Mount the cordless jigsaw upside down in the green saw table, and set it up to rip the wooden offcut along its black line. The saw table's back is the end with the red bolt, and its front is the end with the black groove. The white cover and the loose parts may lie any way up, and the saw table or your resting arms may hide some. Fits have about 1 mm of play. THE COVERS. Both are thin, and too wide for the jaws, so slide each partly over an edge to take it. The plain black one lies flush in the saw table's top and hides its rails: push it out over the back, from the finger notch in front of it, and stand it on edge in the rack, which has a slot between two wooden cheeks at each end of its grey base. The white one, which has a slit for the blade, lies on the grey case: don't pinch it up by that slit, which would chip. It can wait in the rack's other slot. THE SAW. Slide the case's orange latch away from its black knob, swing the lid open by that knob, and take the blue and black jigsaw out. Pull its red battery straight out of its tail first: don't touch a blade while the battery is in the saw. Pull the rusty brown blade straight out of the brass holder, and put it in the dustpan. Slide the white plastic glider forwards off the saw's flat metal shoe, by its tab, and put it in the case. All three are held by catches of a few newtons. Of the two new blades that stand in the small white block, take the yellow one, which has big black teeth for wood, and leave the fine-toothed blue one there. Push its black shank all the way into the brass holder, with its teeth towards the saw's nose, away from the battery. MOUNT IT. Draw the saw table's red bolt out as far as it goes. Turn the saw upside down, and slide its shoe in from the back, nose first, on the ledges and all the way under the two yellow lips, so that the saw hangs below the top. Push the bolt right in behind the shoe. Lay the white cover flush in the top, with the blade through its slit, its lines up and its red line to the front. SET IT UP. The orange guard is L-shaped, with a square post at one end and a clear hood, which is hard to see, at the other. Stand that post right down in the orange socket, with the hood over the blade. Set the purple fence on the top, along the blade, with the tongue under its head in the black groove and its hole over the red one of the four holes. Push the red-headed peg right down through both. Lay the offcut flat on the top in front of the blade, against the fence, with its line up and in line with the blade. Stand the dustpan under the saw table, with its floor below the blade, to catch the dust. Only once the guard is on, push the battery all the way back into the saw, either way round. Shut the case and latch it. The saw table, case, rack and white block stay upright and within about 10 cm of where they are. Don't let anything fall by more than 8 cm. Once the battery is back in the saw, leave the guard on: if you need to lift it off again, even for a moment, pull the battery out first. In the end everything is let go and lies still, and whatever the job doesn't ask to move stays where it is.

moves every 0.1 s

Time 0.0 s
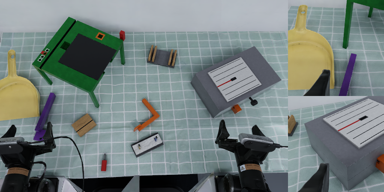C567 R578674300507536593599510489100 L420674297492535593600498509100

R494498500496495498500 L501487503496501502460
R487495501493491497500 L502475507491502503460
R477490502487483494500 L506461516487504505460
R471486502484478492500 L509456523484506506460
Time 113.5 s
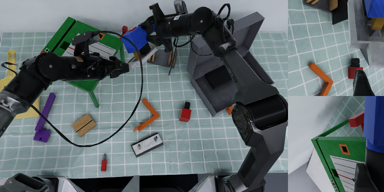C567 R502654369433564537538572442038 L488648332565566537575436482042

L502493501
L501496501
L501498500
hold
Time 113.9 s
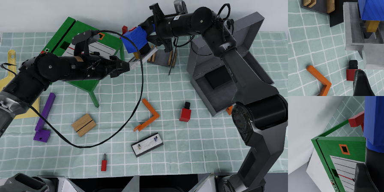C567 R502654369433564537538572442038 L488646332566565538574436480042

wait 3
L505504504
L510510509499500499500
L512512510
L512516510
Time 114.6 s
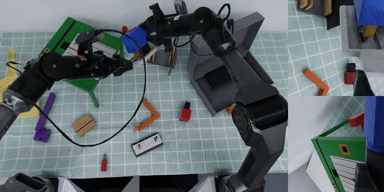C567 R502654369433564537538572442038 L491647333567564539573435480042

L511516509
L511515508
L511515508
L511515508
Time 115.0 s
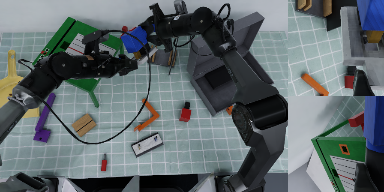C567 R502654369433564537538572442038 L494651335567564539573435480042

L507512506
L504509504
L502507502
L501506501
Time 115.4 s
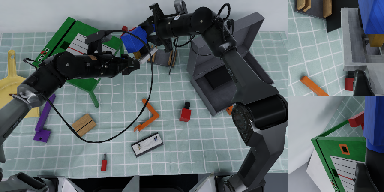C567 R502654369433564537538572442038 L496652336567563539573435480042

L501506501499501501460
L501506501499501501460
L501506501499500501473
L501504501499500500476
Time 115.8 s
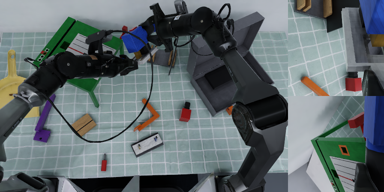C567 R502655369433564537538572442038 L496652337567564538573435479026

L500504500499500500476
L500503500499500500476
L500503500
L500503500
L500503500
L499502500
L499502500
L499502499
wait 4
L497499496499500501490
L496496492498499502490
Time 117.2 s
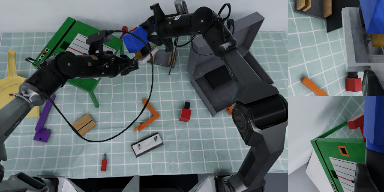C567 R503655370433564537538572442038 L496653337567564538573435479026

L492493485498499502490
L488490480497499502490
L483488474
R505500504 L480486470500501500490
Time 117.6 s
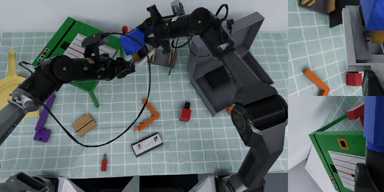C567 R500655367432564534538572442038 L493651332565565538575436482026

R507500507502502499490 L478485467
R506500506502502499490 L478485467
R504500505 L479486468501502500490
R502500503 L479487469
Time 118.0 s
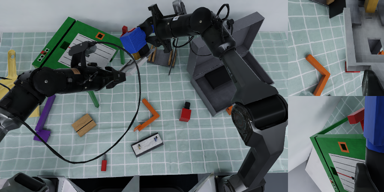C567 R501655368432564535538572442038 L487647323566564538574435481026

R502500502 L485491477
R501500502 L492494485
R501500502 L496496491
L497496493
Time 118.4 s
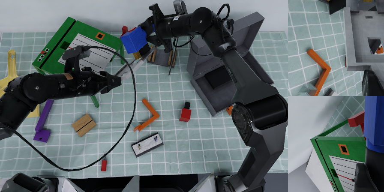C567 R502655369433564536538572443038 L485646320566564538574435481026

L497496493
L497496493
L498497495
R496501496 L499495501
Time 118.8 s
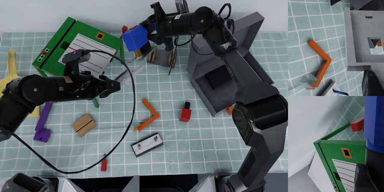C567 R503654371433564539537573443038 L484647317566566535574435481026

R496502495 L499493504504499499490
R496503495 L500494504503499499490
R496502495 L500495504503499499490
R496502495 L500497504
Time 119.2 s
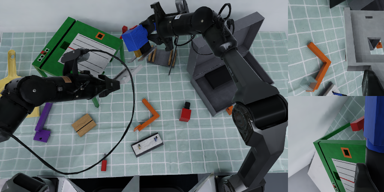C567 R503654370433564538537573443038 L484646317567565536574435481026

R497502496 L500498503
R499502498
R499501499
hold
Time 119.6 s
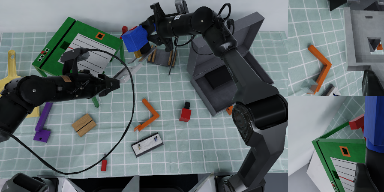C567 R503654370433564537537573442038 L484645318566565537574436480026

hold
hold
hold
R513496500502501498490
R526492500505501495490
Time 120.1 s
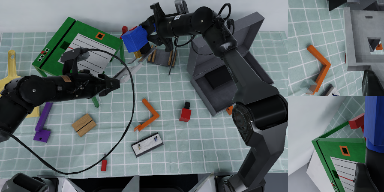C567 R503654369433564537538573443038 L484645318567565537574435480026

R546485497509501489490
R566481497513502484490
R578480493514503481490 L493496490
R582480490514503479490 L486492480
